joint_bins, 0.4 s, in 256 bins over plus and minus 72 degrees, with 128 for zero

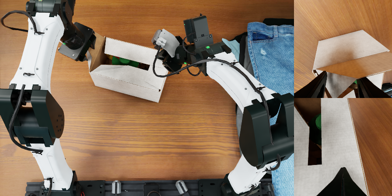R joints 18 109 78 -24 -31 -38, 423 -26 132, 32 64 -70, 91 -42 3, 0. L joints -3 120 114 -78 12 -63, 422 199 160, 9 -22 -97, 86 -47 19, 41. Camera 29 35 866, 32 -3 -95, -1 -100 2

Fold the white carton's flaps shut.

128 128 129 127 127 127 1 125 133 136 127 126 106 112
